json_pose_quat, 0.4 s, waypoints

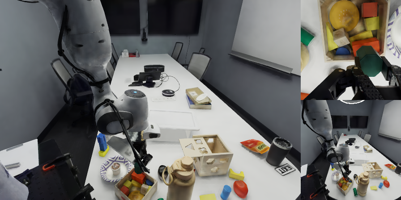R 419 -125 121, -1 0 -100, -10 99 0, 37. Camera 153 -473 664, 62 64 -46, 71 -70 0
{"arm": {"position": [0.419, -0.125, 0.121], "rotation": [0.004, 0.050, -0.999, -0.001], "gripper": 0.037}}

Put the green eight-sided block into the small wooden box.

{"arm": {"position": [0.366, -0.161, 0.122], "rotation": [-0.002, 0.050, -0.999, 0.000], "gripper": 0.000}}
